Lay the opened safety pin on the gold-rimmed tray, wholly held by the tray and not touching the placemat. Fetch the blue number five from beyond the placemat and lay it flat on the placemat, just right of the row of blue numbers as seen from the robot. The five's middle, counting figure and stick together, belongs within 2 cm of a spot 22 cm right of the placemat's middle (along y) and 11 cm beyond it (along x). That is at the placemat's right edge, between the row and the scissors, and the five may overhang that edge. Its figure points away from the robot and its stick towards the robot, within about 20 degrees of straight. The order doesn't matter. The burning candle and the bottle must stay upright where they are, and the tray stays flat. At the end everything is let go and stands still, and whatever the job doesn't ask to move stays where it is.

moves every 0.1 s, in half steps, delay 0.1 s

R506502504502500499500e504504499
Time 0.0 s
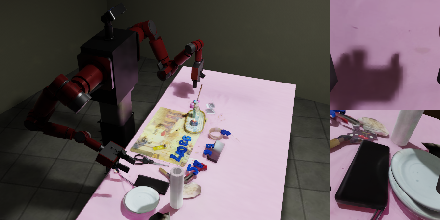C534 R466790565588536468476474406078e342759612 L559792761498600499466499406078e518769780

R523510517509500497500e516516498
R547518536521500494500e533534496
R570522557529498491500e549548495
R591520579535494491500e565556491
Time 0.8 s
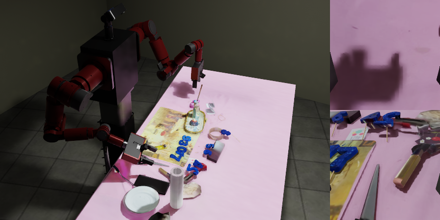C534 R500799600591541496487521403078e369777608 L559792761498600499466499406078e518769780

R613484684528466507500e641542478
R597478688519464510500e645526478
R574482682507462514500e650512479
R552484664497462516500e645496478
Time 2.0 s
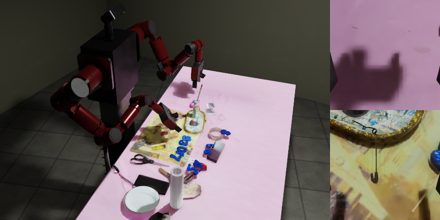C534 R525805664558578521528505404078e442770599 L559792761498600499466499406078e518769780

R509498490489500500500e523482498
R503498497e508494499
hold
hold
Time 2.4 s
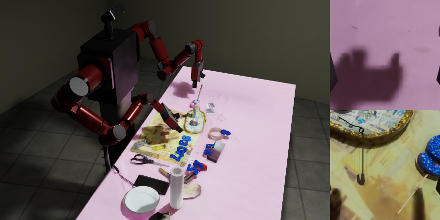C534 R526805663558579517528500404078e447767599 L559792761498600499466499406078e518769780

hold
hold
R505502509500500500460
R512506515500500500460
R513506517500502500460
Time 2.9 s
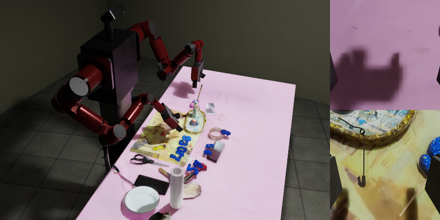C534 R528806664558579517528500404043e447766600 L559792761498600499466499406078e518769780

R510506515500502500470
R509506518501500497483
R511506517501500497494
R510508515
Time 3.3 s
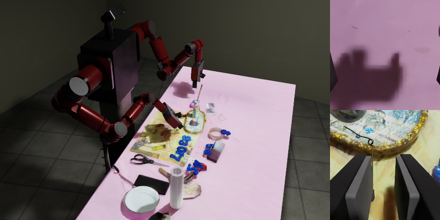C534 R530807667559579517527500404015e448765603 L559792761498600499466499406078e518769780

R510508515
R507512512
R505516509
R502520506
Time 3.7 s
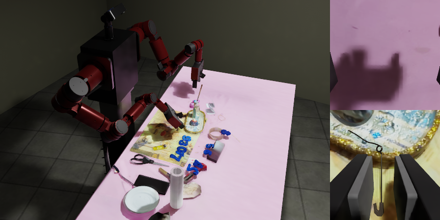C534 R532810670560579517527500404015e448764606 L559792761498600499466499406078e518769780

R499520503
R498516501
R497512499
R499508498500502500486
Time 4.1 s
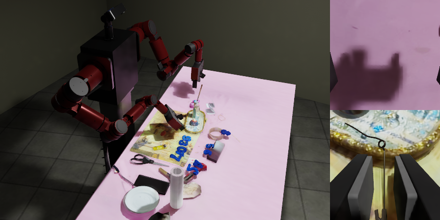C534 R532813670560579517527500404015e448765607 L559792761498600499466499406078e518769780

R500504500500502500486
hold
hold
hold
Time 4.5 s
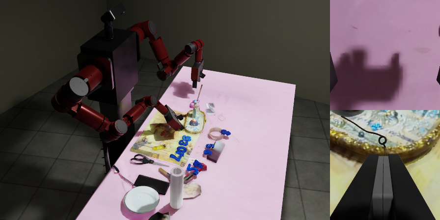C534 R532813670560578516526500403000e448765607 L559792761498600499466499406078e518769780

R498488501
R496474500
R498460501500496500500
R498452501501492497500
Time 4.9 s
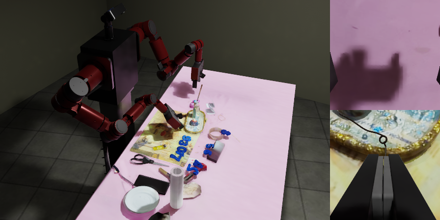C534 R531810670559579517526500404000e448764606 L559792761498600499466499406078e518769780

R498446501500492496500
R496446500501492497500
R498468501501494497500
R502492499
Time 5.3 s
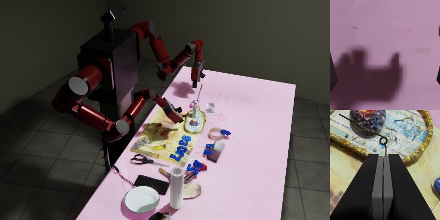C534 R530799670560578521532501405000e450763603 L559792761498600499466499406078e518769780

hold
hold
R512500498
R525500497
R527500498500498500500
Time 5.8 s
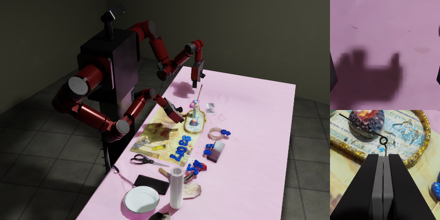C534 R533800670560578521532500405000e451762603 L559792761498600499466499406078e518769780

R527500498
R523500498499498498500
R523500498
R527502498500498500500
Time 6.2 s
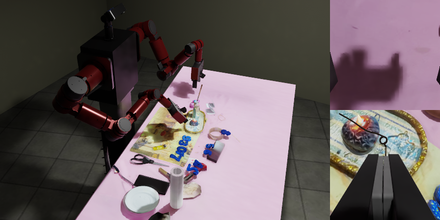C534 R537800670560577522534500406000e453760604 L559792761498600499466499406078e518769780

R527502498
R527500498501498497500
R523500498
R522502496
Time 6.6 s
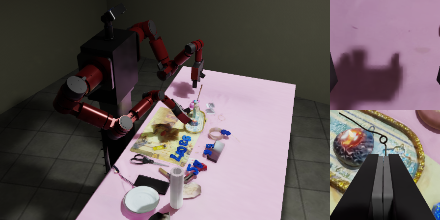C534 R544801669560577523535501406000e456757605 L559792761498600499466499406078e518769780

R525502499500498500500
R527502498
R529502498500498500500
R521500499
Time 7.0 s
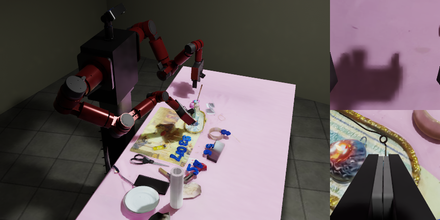C534 R549802669559577524537501407000e457754607 L559792761498600499466499406078e518769780

R516508498
R517518500499498498500
R513514500
R504516500
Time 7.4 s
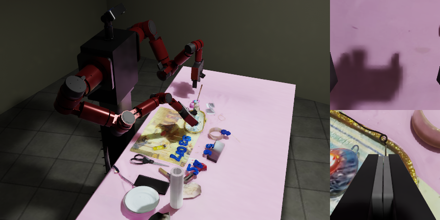C534 R552804669560576525538500407000e458753608 L559792761498600499466499406078e518769780

R503522501
R500526500
R498526501
R498520501
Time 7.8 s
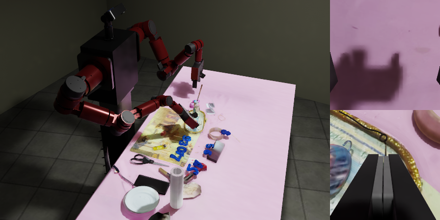C534 R553809669560576525538500407000e457754610 L559792761498600499466499406078e518769780

R498514501
R498506501500500500514
R498502501500500500513
hold
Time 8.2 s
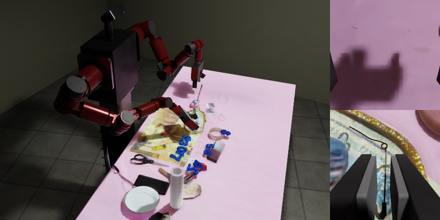C534 R553810669560576525538500407015e457754611 L559792761498600499466499406078e518769780

hold
hold
hold
R497486499
R495472498
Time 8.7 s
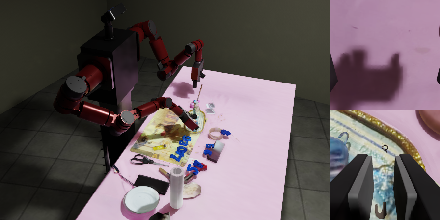C534 R552810669560576524538500407015e457754610 L559792761498600499466499406078e518769780

R496460489502504499519
R497452480501506497519
R497444469500510496540
R499438462502516493539
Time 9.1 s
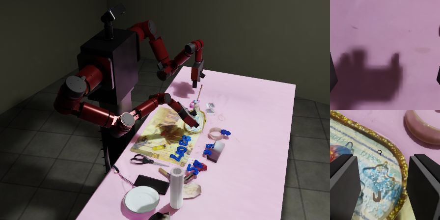C534 R551800665562575522533500406050e458754605 L559792761498600499466499406078e518769780

R501464478502510495523
R502492495
hold
hold
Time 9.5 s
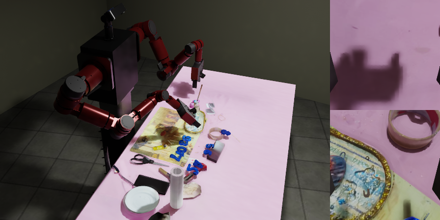C534 R551795662565574519528500404073e457755602 L559792761498600499466499406078e518769780

hold
R508504480499508498500e497504497
R523514434498526494500e490512491
R534524389496544489500e484522485
R532524369494550483500e479526484
R522520381494542483500e479524484
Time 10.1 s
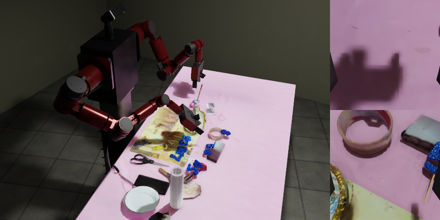C534 R558798641574567497499496400073e455758600 L559792761498600499466499406078e518769780

R510516424498526490500e486516490
R502508471499510498500e494506496
R498502494
hold
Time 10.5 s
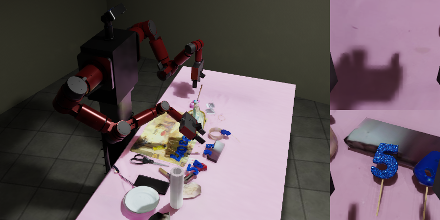C534 R559800631576564487487495401073e453761598 L559792761498600499466499406078e518769780

hold
hold
R508510499500500500474
R516518498499500498474
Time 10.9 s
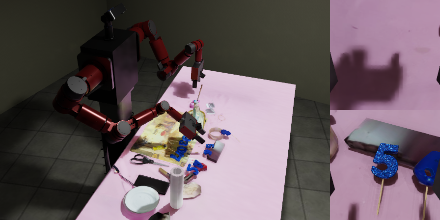C534 R560801631576564487487495401058e453760599 L559792761498600499466499406078e518769780

R518520496499502498489
R518520496
R512512498
R512512498
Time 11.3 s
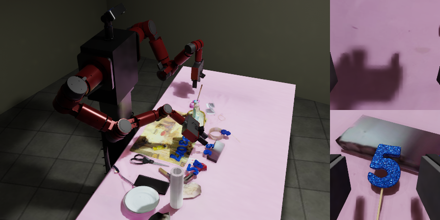C534 R563805630576564486487495401048e454759602 L559792761498600499466499406078e518769780

R514518497
R514520497
R510512498
R506512498
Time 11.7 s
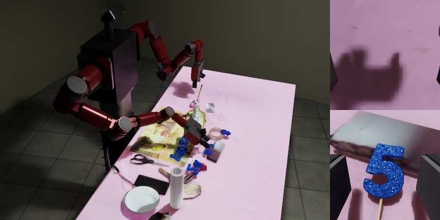C534 R566808629576564486487495401048e455758604 L559792761498600499466499406078e518769780

R506518498
R504516499
R503514501
R501508502501500502478
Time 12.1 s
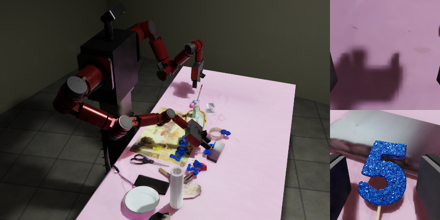C534 R568812629576563486487495401048e455758606 L559792761498600499466499406078e518769780

R498502501501500502478
R500500500500500500492
R500500500499500498493
R500500500500500500493
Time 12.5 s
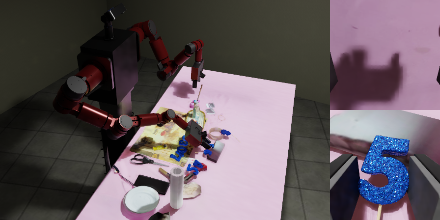C534 R567812629576563486487495401034e455758606 L559792761498600499466499406078e518769780

R496488501
R492470503
R484460502
R477452500
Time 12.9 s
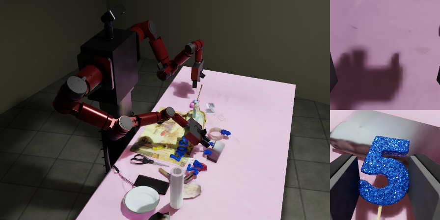C534 R566808629576564486487495401034e455758604 L559792761498600499466499406078e518769780

R470448498
R465444498
R480468499
R497494499
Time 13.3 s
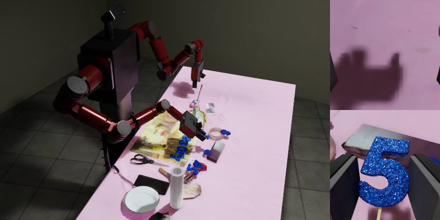C534 R559797629576564486487495401034e454760597 L559792761498600499466499406078e518769780

hold
hold
R492504495501502502490e494506496
R469514479503506508490e485516482
R440524460507510512490e470528466
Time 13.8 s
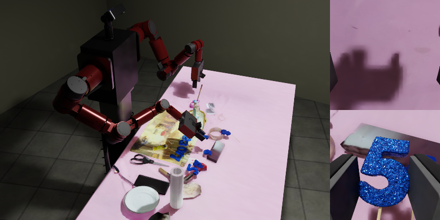C534 R556798627574566486485496401034e451762595 L559792761498600499466499406078e518769780

R417528443510512515490e455538453
R399528429511514519490e444542446
R388524422510514520490e438540446
R388516422507514519490e436534449
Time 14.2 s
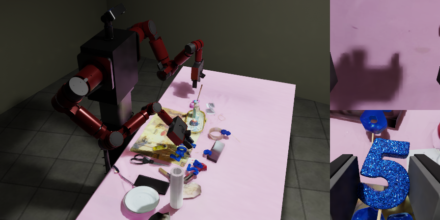C534 R535802613562577484475500403034e442769585 L559792761498600499466499406078e518769780

R397508429506512517490e441526456
R418502445504508511490e451520465
R451502465502504506490e469512479
R482502485e486504492
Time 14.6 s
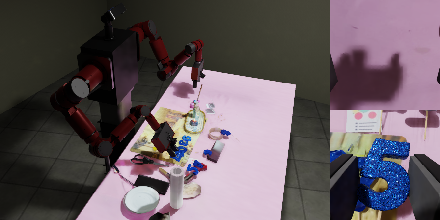C534 R518803601554582483469500405034e432774578 L559792761498600499466499406078e518769780

R497500497
hold
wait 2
R497512499
R497524499500502500490
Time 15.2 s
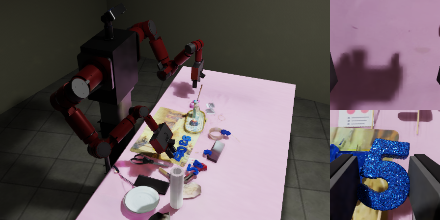C534 R517804601554582483469500405034e430774577 L559792761498600499466499406078e518769780

R495530498
R495528498
R495528498
R497528499
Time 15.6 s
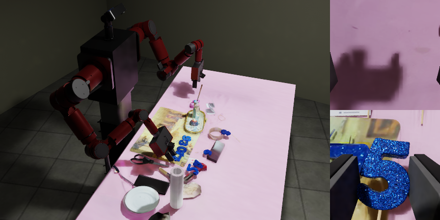C534 R517810600554582482468500405034e428775577 L559792761498600499466499406078e518769780

R497520499
R497514499
R500514500
R500508500500502500514
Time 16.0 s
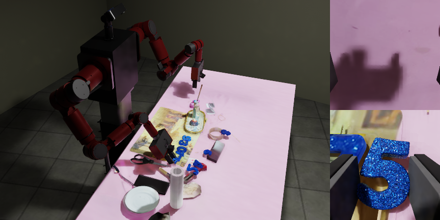C534 R517813600554583482468500405034e426776577 L559792761498600499466499406078e518769780

R497502499500502500508
hold
hold
hold
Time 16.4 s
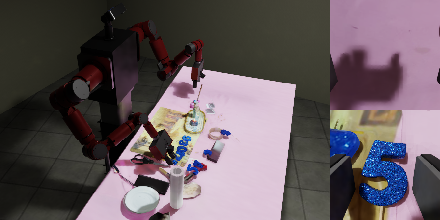C534 R516814600553583482468500405042e426776577 L559792761498600499466499406078e518769780

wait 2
R500482500
R500464500
R497442503500500500512
R491428505500500500512
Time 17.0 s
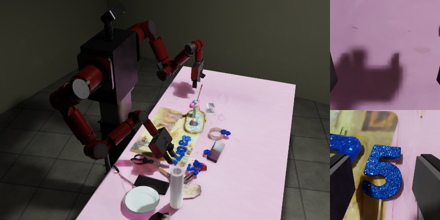C534 R515809600553583481467500406047e428775577 L559792761498600499466499406078e518769780

R489418506499498498522
R485412506499498498519
R494448507
R504484505
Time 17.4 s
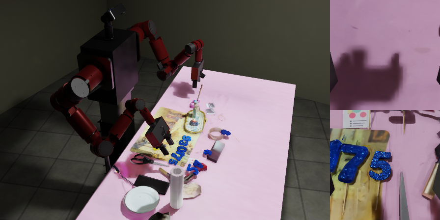C534 R512792601553583481467499405073e433773579 L559792761498600499466499406078e518769780

hold
hold
hold
hold
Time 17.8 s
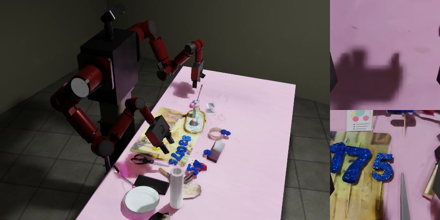C534 R512792601553583481467499405073e434773579 L559792761498600499466499406078e518769780

hold
hold
hold
hold
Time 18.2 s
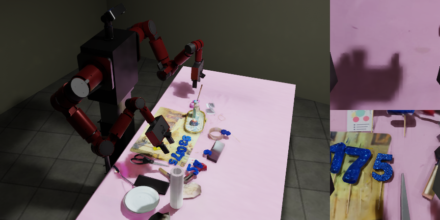C534 R512792601553583481467499405073e434773579 L559792761498600499466499406078e518769780

hold
hold
hold
hold
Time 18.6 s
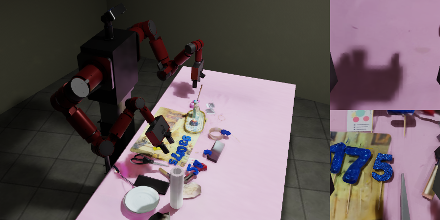C534 R512792601553583481467499405073e434773579 L559792761498600499466499406078e518769780

done
